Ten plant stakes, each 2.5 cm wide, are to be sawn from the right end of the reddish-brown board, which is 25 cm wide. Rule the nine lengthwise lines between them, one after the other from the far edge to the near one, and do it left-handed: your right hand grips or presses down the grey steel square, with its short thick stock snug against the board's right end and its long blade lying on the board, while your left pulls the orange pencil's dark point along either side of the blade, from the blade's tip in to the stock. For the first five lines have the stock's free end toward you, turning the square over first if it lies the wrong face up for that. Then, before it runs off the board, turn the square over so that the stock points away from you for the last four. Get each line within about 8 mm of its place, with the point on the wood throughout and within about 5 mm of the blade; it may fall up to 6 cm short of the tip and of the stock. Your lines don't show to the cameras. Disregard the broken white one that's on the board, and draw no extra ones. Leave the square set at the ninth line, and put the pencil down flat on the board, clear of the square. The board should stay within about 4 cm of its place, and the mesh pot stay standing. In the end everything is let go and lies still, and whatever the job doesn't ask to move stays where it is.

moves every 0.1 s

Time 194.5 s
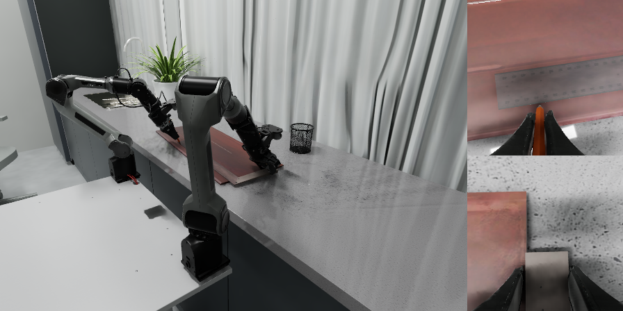C523 R530607464546583531554501416032 L444600524551583521537501407006

L502501491500504501494
L504502489500506501494
L505502487499506500494
L503502490499504500494
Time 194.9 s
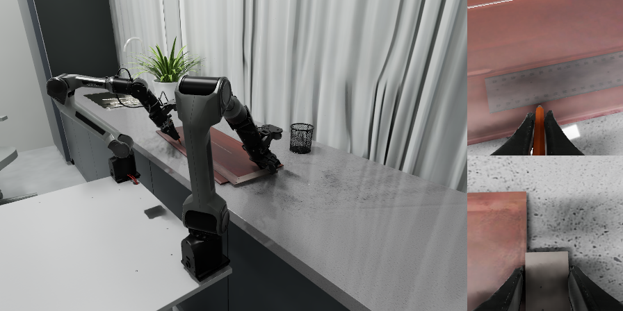C523 R530607464546583531554501416032 L446600522553583519531502405006

L504501490499504500495
L505500489499505500495
L506499488499506500495
L506499487499506500495
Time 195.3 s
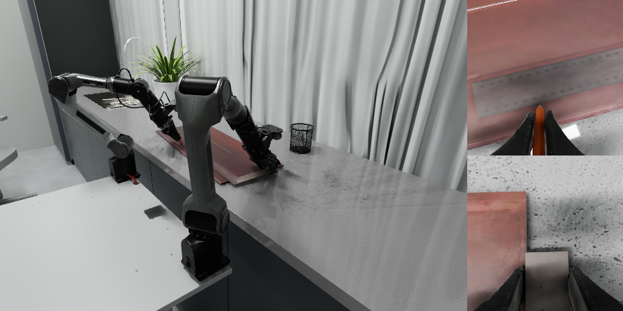C523 R530607464546583531554501416032 L447600519554583517527502404006

L505499490499505500495
L505498489499505499495
L506498488499505499495
L507497486499506499495
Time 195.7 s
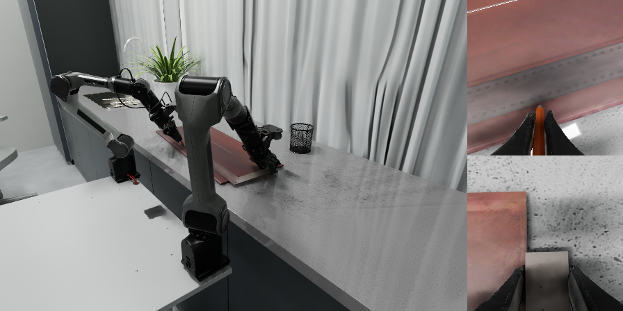C523 R530607464546583531554501416032 L449600517555582514522502402006

L507497486499506498495
L505497490499504499495
L505497490499504499494
L506496489499505498495
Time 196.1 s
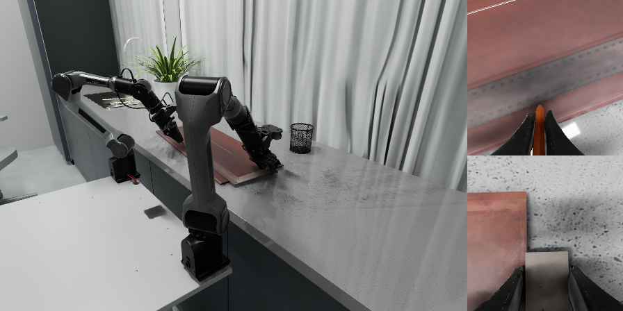C523 R530607464546583531554501416032 L451600514556582511517501402006

L507496487499506498494
L508496486499506498494
L506496489500504498494
L506496489500504498494
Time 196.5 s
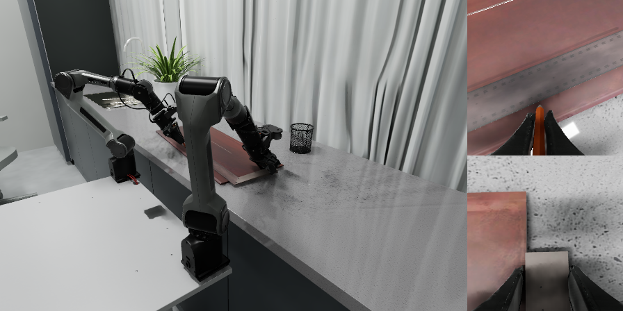C523 R530607464546583531554501416032 L453600510557582508512501401006

L506496490500504498494
L507496489500505498494
L508495488500506498494
L506495491500504498494
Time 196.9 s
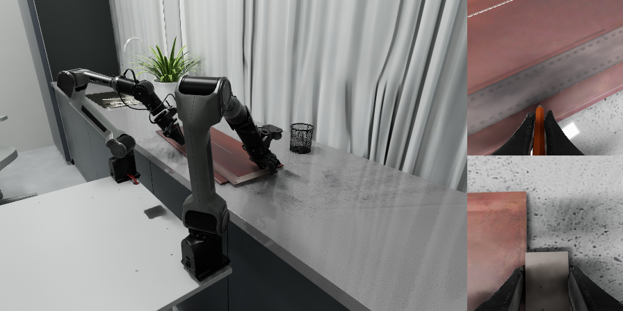C523 R530607464546583531554501416032 L454600508558581505508501400006

L506495491500504498494
L507495489500505498494
L508495488500505498494
L508495487499505498494
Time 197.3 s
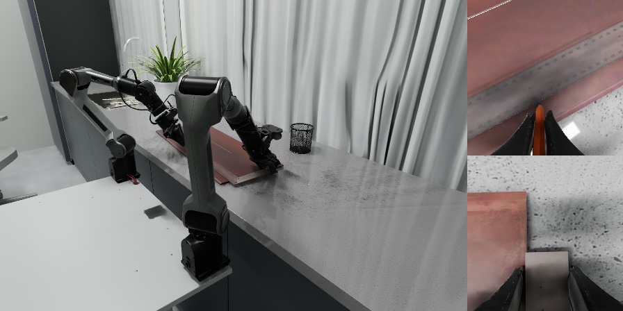C523 R530607464546583531554501416032 L456600505559581503503501400006

L506494490499504498494
L506494490500504498494
L507494488500505497494
L508494487499505497494
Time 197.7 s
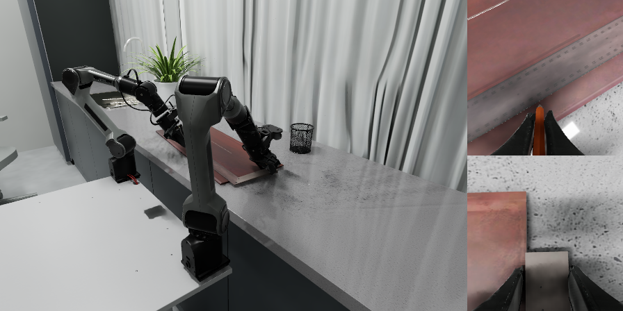C523 R530607464546583531554501416032 L458600502559581501499501400006

L508494487499505497494
L506493491499503497494
L506493490499504497494
L507493488499504497494
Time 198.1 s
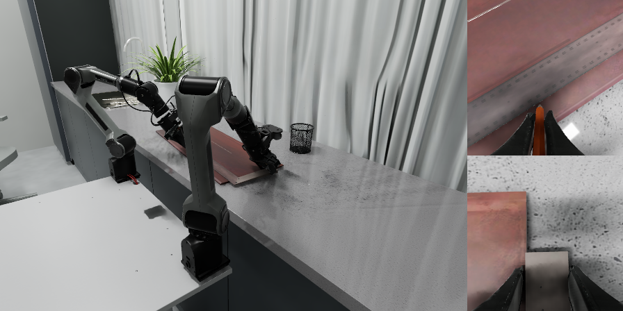C523 R530607464546583531554501416032 L459600500560580499496501400006

L508493486500505497494
L509492486499505497494
L507492490499503497494
L507492490499503497494
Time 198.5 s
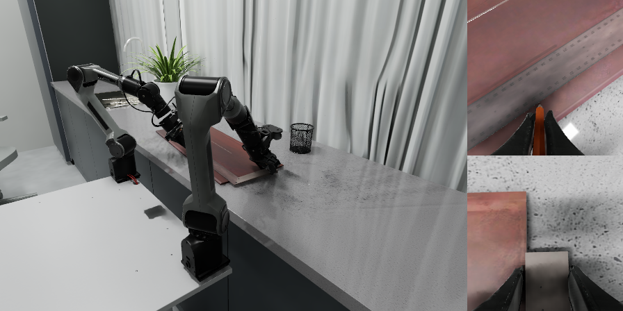C523 R530607464546583531554501416032 L461600497560580496493501400006

L507492488500504497494
L508492487500504497494
L508492487499504497494
L506492490499503497494
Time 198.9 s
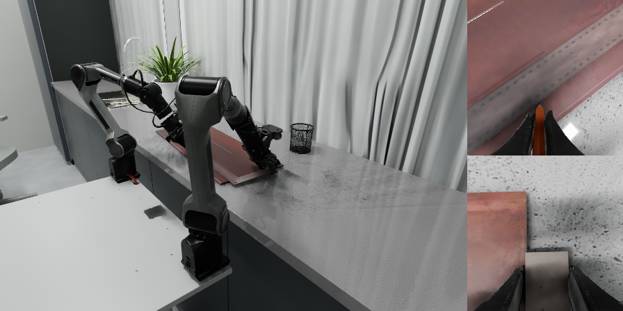C523 R530607464546583531554501416032 L463600494560580494489501401006

L506492490499503497494
L506493488499504497494
L507493487499504497494
L508493486499505497494
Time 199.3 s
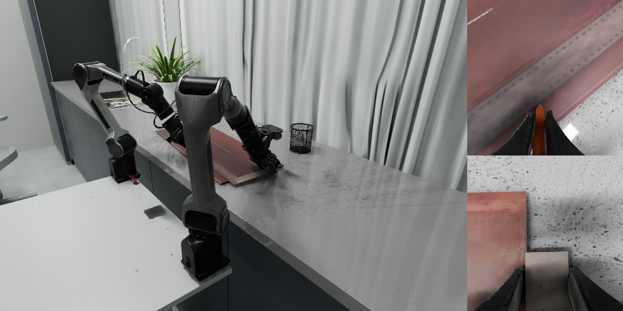C523 R530607464546583531554501416032 L465600491560579492486501401006

L506494489499504497494
L506493489499504497494
L507493487499504497494
L508493485499504497494
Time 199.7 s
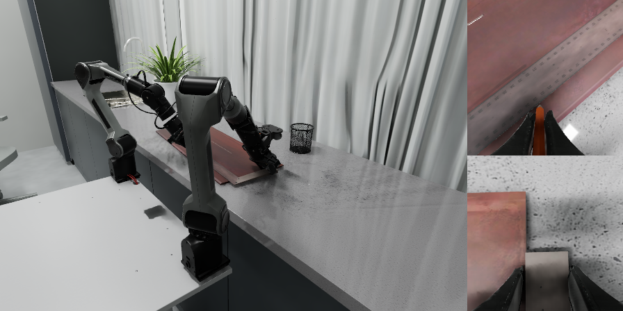C523 R530607464546583531554501416032 L467600489561579491484501401006

L508492484499504496494
L505493488499503497494
L505493489499503497494
L506492489499503497494
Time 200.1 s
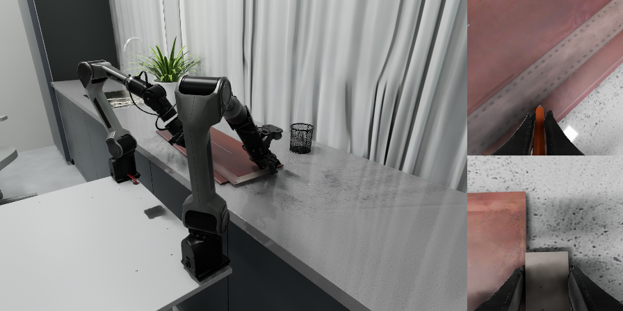C523 R530607464546583531554501416032 L468600486561578489481501402006

L507492487499504497494
L507492486499504497494
L505492489499503497494
L506491488499503497494
